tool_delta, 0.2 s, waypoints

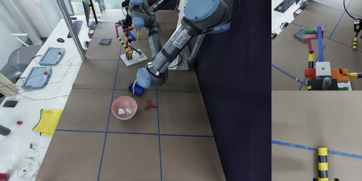R 16 931 1577, 1 98 -21, -99 -2 -12, 32. L -72 600 1095, -25 82 52, 89 -3 46, 43. Camera 1016, -1 82 58, 100 2 0

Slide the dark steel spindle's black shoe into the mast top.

R500500500500500500501 L503501502501501500460
